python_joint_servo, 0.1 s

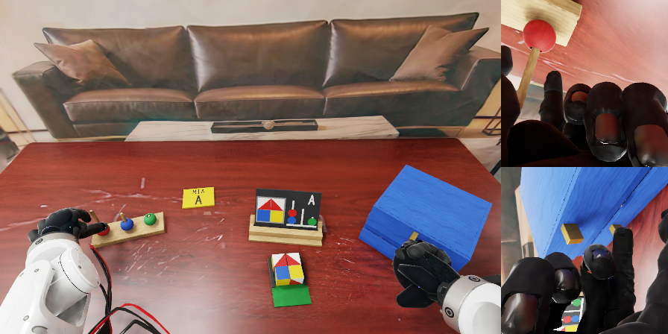R joints -72 -13 31 -114 -101 1 18, 409 -356 101, 19 -68 -71, -91 -39 13, 25, tips -52 -138 167, -25 -167 161, -30 -151 102, -14 -149 95, -3 -130 70. L joints 86 -84 -98 -82 73 30 -6, 551 373 61, 64 -29 -71, 42 91 1, 39, tips -32 131 203, -14 171 193, -1 133 118, 2 131 100, 14 126 83. Camera 165 -9 616, 73 1 -68, 1 -100 0
right.servo_j([-1.255, -0.223, 0.539, -1.993, -1.754, 0.016, 0.308])
right.gripper.move(0.025)
right.move_thumb(-0.052, -0.138, 0.167)
right.move_index(-0.025, -0.167, 0.161)
right.move_middle(-0.030, -0.151, 0.102)
right.move_ring(-0.014, -0.149, 0.095)
right.move_little(-0.003, -0.130, 0.070)
left.servo_j([1.497, -1.465, -1.710, -1.436, 1.269, 0.519, -0.105])
left.gripper.move(0.039)
left.move_thumb(-0.032, 0.131, 0.203)
left.move_index(-0.014, 0.171, 0.193)
left.move_middle(-0.001, 0.133, 0.118)
left.move_ring(0.002, 0.131, 0.100)
left.move_little(0.014, 0.126, 0.083)

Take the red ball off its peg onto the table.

right.gripper.move(0.028)
right.move_thumb(-0.052, -0.139, 0.167)
right.move_index(-0.025, -0.166, 0.160)
left.servo_j([1.484, -1.469, -1.713, -1.413, 1.264, 0.515, -0.094])
left.gripper.move(0.043)
left.move_index(-0.014, 0.170, 0.193)
left.move_little(0.014, 0.126, 0.084)
